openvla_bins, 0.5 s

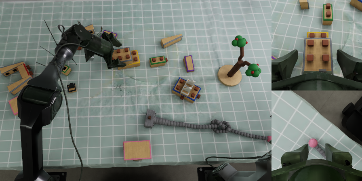R 490 169 789, 0 38 92, -78 58 -24, 35. L -62 -145 917, 64 16 75, 20 91 -37, 89. Camera 856, 0 -38 -93

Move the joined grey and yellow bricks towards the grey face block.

128 128 128 128 128 128 91 131 132 136 128 128 128 229
